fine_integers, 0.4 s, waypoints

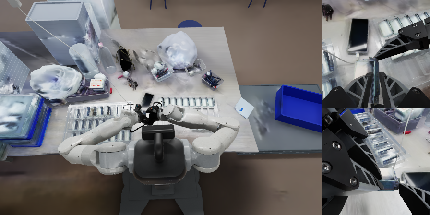R 328 95 141, 24 73 -64, 94 -34 -4, 72. L 330 108 156, 47 -27 -84, -36 -93 9, 11. Camera -164 -14 1232, 46 0 -89, -3 -100 -2
32788,9475,14108,-20279,-13850,-9106,7215,32970,10756,15556,28037,-4893,7793,1127

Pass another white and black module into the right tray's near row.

32537,7502,13759,-20256,-13835,-9123,3197,33796,13580,17169,28137,-4843,7875,1950
